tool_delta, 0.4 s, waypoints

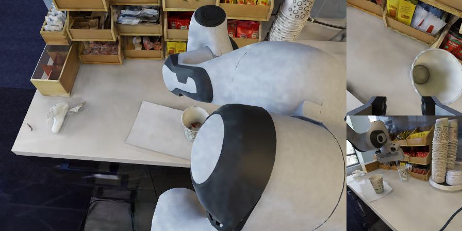R 80 655 536, 0 97 24, 93 -9 35, 38. Camera 804, 0 87 49, 100 0 0

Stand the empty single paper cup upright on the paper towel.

R524513509493504510501
